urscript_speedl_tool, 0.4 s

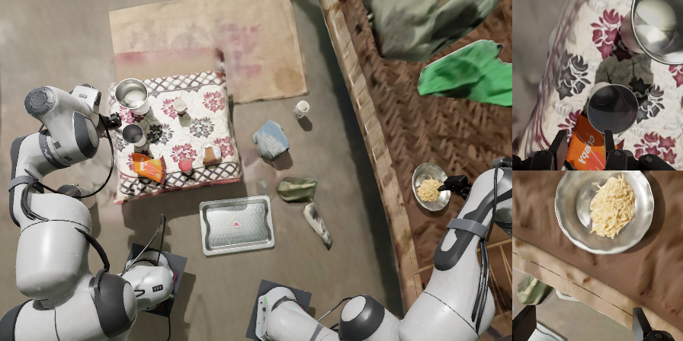R 714 801 34, 1 100 -2, 66 -2 -75, 85. L -336 1025 262, 11 99 7, 84 -13 52, 36. Camera 1386, 15 98 14, 99 -15 0

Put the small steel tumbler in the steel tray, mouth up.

speedl(in_tool([0.012, 0.021, -0.010, -0.01, 0.02, 0.02]), a=5) # right
rq_move(7) # right
speedl(in_tool([0.000, 0.000, 0.000, 0.00, 0.01, 0.00]), a=5) # left
rq_move(153) # left
